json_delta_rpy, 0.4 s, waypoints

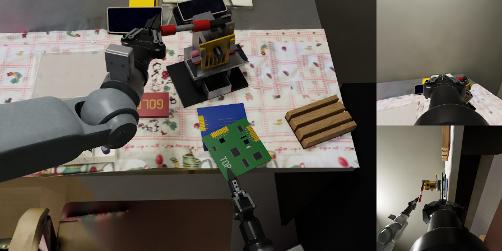R 429 -110 27, 97 24 4, 4 0 -100, 4. L 705 38 274, 94 -30 -17, -30 -95 1, 4. Camera 111 13 876, 47 -3 -88, -7 -100 0

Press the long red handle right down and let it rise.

{"right": {"position": {"x": 122.2, "y": -3.0, "z": 56.2}, "rotation": {"roll": 0.4, "pitch": 2.3, "yaw": -6.2}, "grip": 0.00}, "left": {"position": {"x": 0.0, "y": -0.3, "z": 0.2}, "rotation": {"roll": 0.0, "pitch": -0.1, "yaw": 0.0}}}
